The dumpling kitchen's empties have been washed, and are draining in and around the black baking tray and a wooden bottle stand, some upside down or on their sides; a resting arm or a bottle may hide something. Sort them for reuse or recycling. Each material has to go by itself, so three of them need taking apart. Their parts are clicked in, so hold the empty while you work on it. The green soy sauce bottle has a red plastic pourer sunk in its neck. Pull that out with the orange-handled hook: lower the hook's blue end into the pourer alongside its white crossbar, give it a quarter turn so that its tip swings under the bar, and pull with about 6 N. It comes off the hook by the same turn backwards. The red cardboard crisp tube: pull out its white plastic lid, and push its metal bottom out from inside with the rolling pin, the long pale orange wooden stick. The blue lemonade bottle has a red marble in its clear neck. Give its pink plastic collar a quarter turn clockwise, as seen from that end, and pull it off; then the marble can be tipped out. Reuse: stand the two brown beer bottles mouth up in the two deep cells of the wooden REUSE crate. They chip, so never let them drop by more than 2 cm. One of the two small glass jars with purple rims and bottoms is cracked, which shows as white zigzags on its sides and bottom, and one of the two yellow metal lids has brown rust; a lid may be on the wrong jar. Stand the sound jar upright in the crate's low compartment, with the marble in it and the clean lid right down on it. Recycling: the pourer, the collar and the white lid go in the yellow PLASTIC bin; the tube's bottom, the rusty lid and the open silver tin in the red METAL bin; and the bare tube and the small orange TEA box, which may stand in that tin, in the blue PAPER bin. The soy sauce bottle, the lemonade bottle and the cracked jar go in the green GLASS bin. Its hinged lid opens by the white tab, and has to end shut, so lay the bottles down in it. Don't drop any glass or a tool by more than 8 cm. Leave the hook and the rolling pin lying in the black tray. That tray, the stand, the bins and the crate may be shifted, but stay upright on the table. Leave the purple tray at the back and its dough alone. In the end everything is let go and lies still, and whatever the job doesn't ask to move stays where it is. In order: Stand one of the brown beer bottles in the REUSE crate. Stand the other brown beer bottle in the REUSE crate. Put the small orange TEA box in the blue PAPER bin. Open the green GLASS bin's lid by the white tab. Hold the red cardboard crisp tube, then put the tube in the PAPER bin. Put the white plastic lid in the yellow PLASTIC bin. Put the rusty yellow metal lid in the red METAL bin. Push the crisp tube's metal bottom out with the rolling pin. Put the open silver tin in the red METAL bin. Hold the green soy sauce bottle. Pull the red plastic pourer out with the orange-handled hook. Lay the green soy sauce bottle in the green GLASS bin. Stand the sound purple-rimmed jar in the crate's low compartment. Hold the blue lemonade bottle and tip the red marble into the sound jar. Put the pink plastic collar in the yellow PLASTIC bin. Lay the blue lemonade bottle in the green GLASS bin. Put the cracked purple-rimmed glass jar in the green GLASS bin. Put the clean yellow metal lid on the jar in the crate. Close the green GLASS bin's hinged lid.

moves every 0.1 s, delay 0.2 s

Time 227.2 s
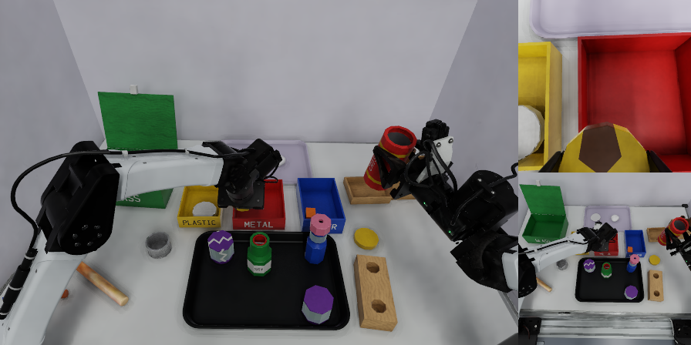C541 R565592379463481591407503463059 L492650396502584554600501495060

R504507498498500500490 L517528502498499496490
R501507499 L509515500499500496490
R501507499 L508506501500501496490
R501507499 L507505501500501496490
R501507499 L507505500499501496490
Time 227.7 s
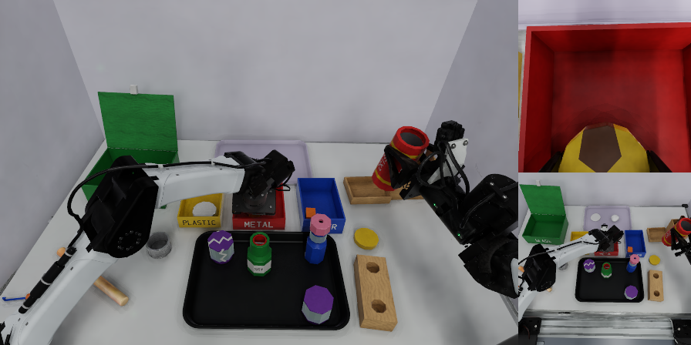C541 R568591378465480592406500465059 L497661400499586552600502498060

R502507499 L507505500499501496490
R501507499 L507505499499501496490
R501507499 L507506499499502496490
R500507498 L506506499499501497490
R500506498 L504504499
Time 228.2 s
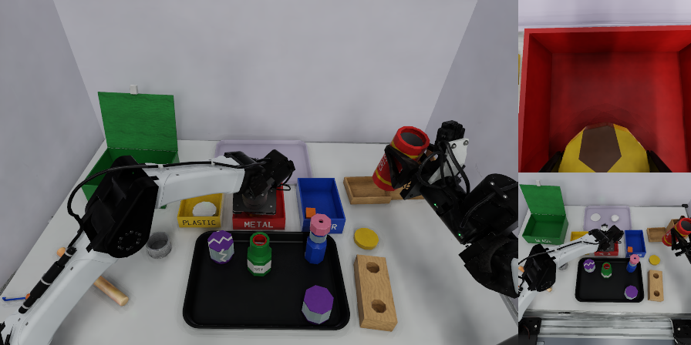C541 R569591378465480592406500465059 L498661400500585552600501497060

R501504499 L504500500
L502500501
hold
hold
hold
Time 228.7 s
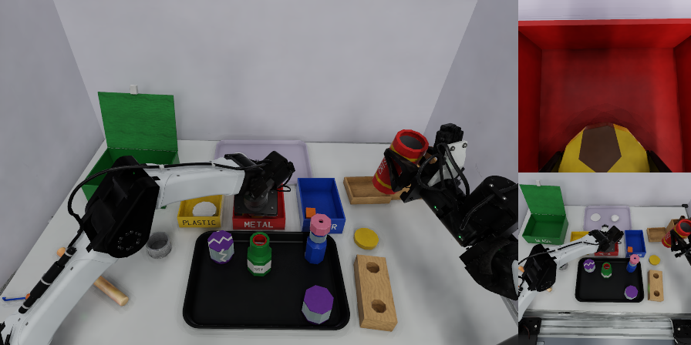C541 R569593378465482592407500464059 L499662400503586551600499497060

hold
L500500500500500500520
L500499501500500500520
L501498501501500500519
L501498500
hold
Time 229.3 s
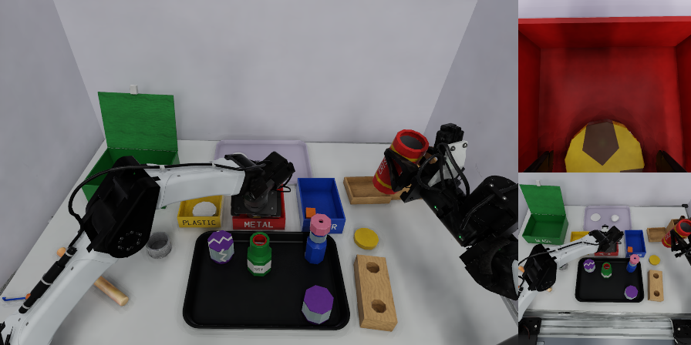C541 R569593378465482592407500464059 L499662399503586551600499497078

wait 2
L499499501
L499499500
L496492495499499501500
L492485489499498502500
L485474479498495503500
L479462471498492503500
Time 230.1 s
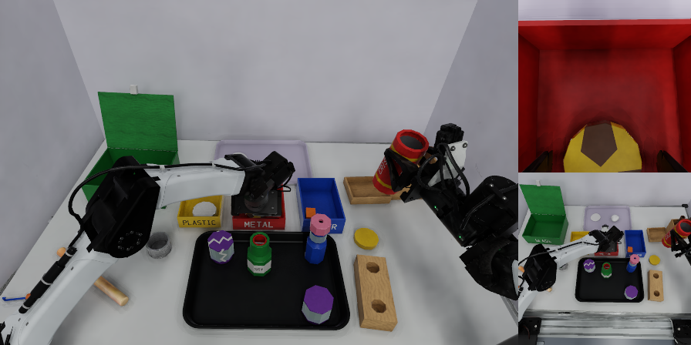C541 R569593378465482592407500464059 L499662400503586551600498497078

L463451460499484502474
L449444454501476501474
L432451448501469499482
L422461446500464497500
L415478442499462496500
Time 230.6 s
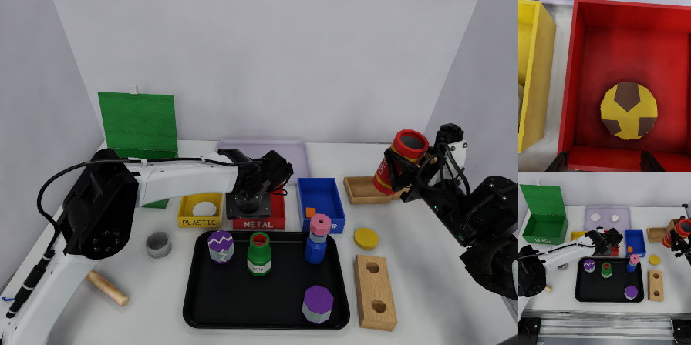C541 R569593378465482592407500464059 L491652388495587550599500510054

L413489441498461494500
L412499439497460495500
L412505439497461495500
L412509439497462498500
L411513438496464500500
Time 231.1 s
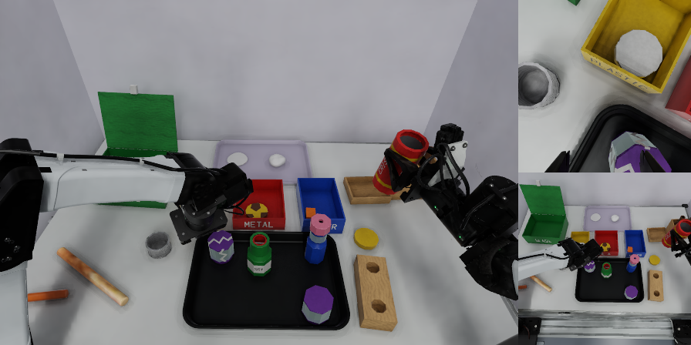C541 R569593378465482592407500464059 L463645367481588543586494550053

L414515443497467503500
L417517447497471506500
L432521459497478506500
L445524470498484507500
L461523480497491507500
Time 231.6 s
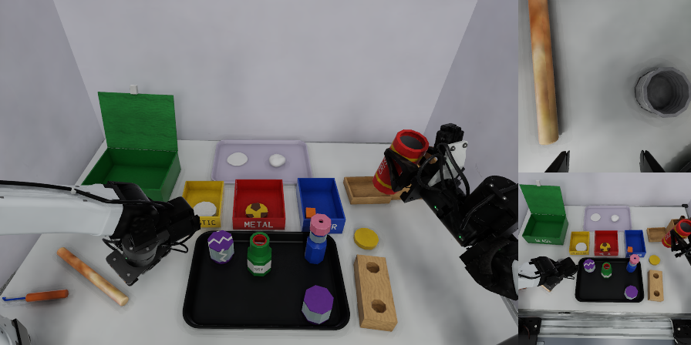C541 R569593378465482592407500464059 L435650347468589533562493578053

L473521487497496507500
L482512493498498506500
L485507495498499505500
L485504495497499505500
L485503494497499506500
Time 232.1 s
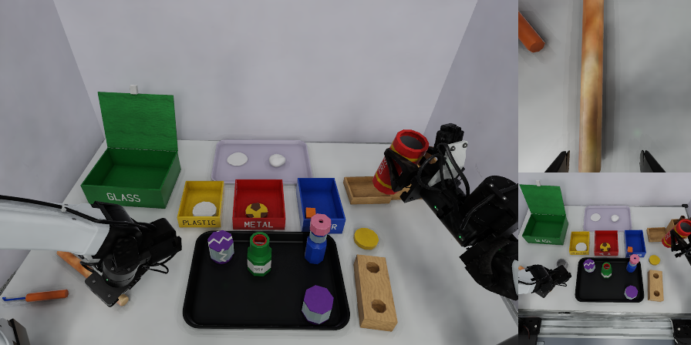C541 R569593378465482592407500464059 L426658342463588529555496584053

L484502493497499506500
L485502492497499506500
L486502493497500506500
L489500494497500505500
L492499496497500504500
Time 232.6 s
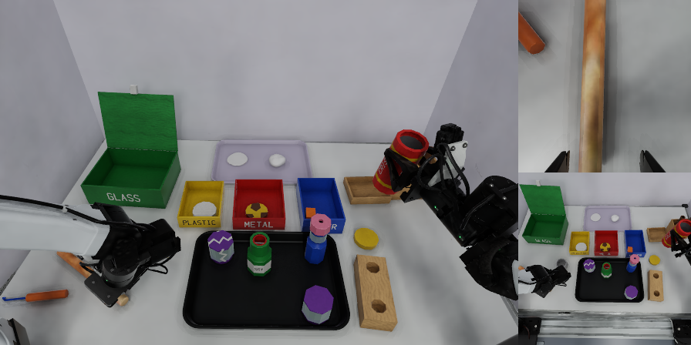C541 R569593378465482592407500464059 L425658341462588528554497584053

L494500497498500503500
L497500498
hold
hold
hold
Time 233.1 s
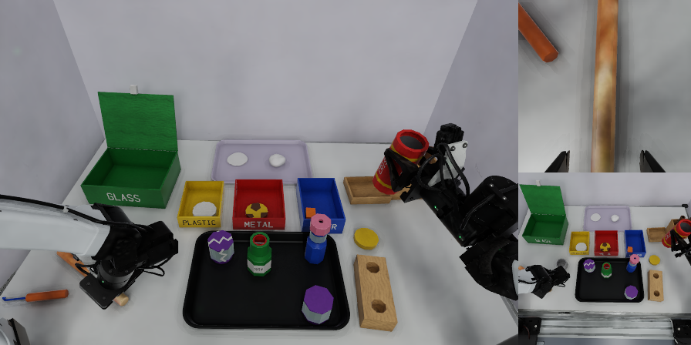C541 R569593378465482592407500464059 L423658340458587526553500585053

hold
L503505504502502498500
L504510509504504497500
L502517509504504496500
L502522511504503496500
L501520509503501497500
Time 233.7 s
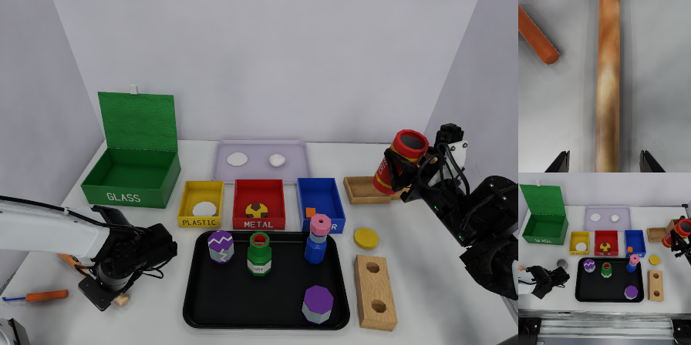C541 R569593378465482592407500464059 L422660340458587527555501583053

L502516508503500498500
L503509507503500497500
L504504506503499497500
L504501505503499497500
L505500505503500497500
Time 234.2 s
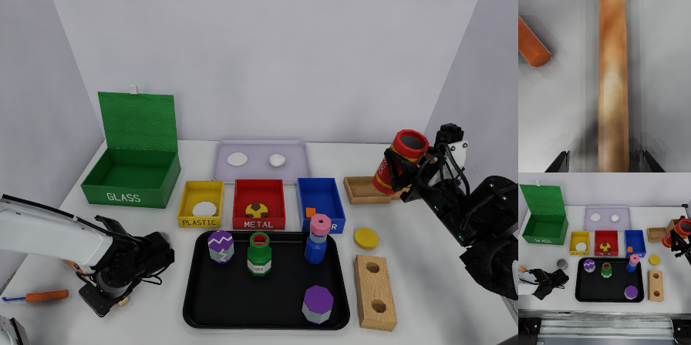C541 R569593378465482592407500464059 L419666340457586527556502583053

L505500505503500497500
L505500505503500497500
L505500505503499497460
L504500505502500498460
L503500504502500498462
L502500502501500499480
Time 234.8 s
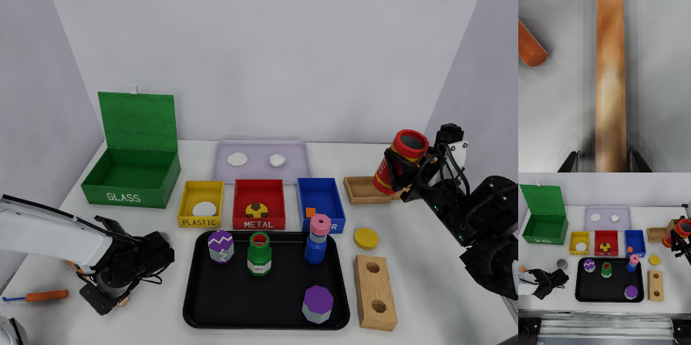C541 R569593378465482592407500464059 L420666341458586527556501583030

L501500502501500499480
L501500501501499499480
L500500500500500500490
L498499498499500501490
L498489498
L498478498
L499475500500499500490
L501475501500500499490
L502483502
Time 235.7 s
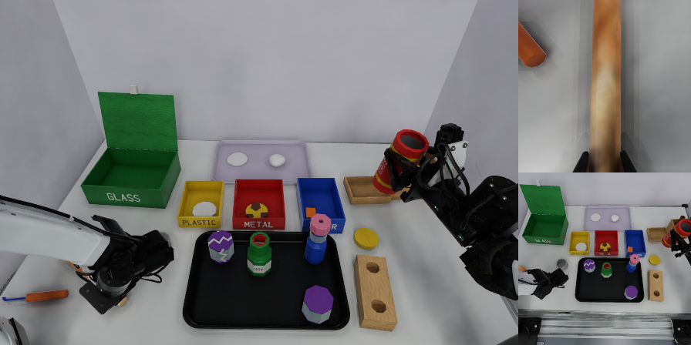C541 R569593378465482592407500464059 L420665341459587529556499583021

L500489499
L500492499
L501492500
L501492500
L502493500
